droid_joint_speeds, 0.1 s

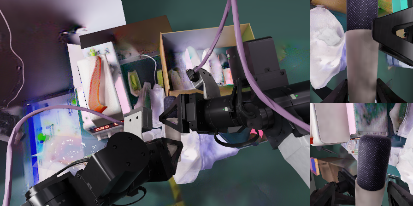R joints 17 87 74 -56 -43 17, 282 -22 225, 5 73 -68, 17 -67 -72, 58. L joints -45 62 46 -23 5 -64, 226 -18 209, 48 -60 -63, 7 -70 72, 30. Camera 149 -4 660, 36 6 -93, 7 -100 -3

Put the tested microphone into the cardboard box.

[0.01, -0.02, 0.00, 0.01, 0.04, 0.02, 0.56, 0.00, 0.00, 0.00, 0.00, 0.01, 0.00, 1.00]
